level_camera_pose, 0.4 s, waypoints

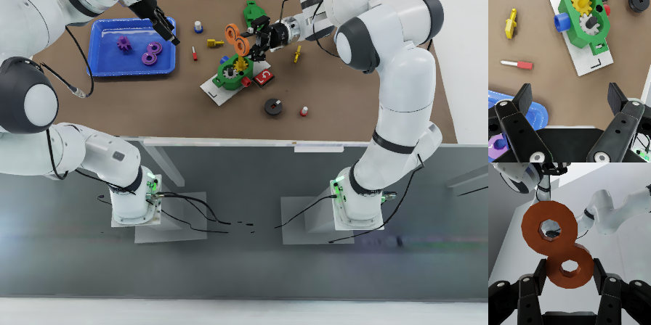R 7 772 634, -75 -34 -56, -5 88 -47, 58. L -215 804 693, 50 86 -9, 33 -28 -90, 83. Camera 1001, 1 95 31, 100 -1 0
R502693409425466444495588453058 L446701423550586491533472410083

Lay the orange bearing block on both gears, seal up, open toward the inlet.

R502693408425466444495588453019 L456695420571569485549437440082
